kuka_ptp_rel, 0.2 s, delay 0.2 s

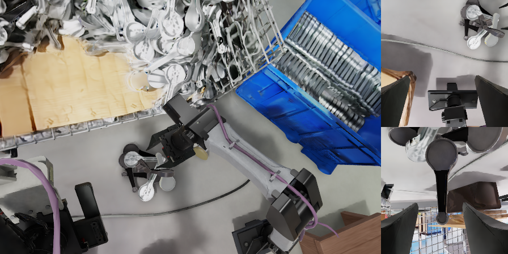R joints 26 126 95 -56 -28 104, 345 72 162, -16 45 -88, -97 -24 5, 58. L joints 11 85 111 -88 5 10, 272 263 417, 46 0 -89, -1 -100 -1, 87. Camera 315 114 873, 12 -23 -97, -28 -94 19

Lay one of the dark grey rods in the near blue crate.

R: PTP_REL {A1 2.55, A2 2.20, A3 -1.06, A4 4.81, A5 0.32, A6 2.58}
R: GRIP(57.3)
